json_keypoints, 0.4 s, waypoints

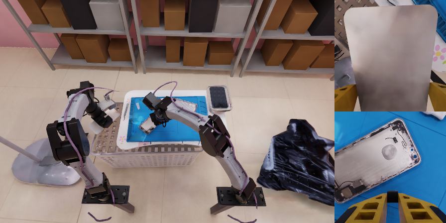R 367 67 67, 31 10 -94, 39 -92 3, 12. L 344 359 109, 12 -12 -99, -66 -75 1, 78. Camera -153 7 956, 54 2 -84, 2 -100 -2
{"right": {"points": [328.9, 55.3, 180.1, 360.5, 81.6, 66.2, 372.7, 52.4, 67.3]}, "left": {"points": [330.1, 372.9, 227.4, 311.6, 321.9, 109.6, 376.1, 396.1, 108.4]}}

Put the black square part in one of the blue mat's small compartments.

{"right": {"points": [321.3, -1.9, 230.1, 358.5, 40.2, 123.1, 373.8, 16.0, 122.7]}, "left": {"points": [330.1, 372.7, 227.4, 312.6, 322.7, 109.6, 375.3, 394.7, 108.4]}}
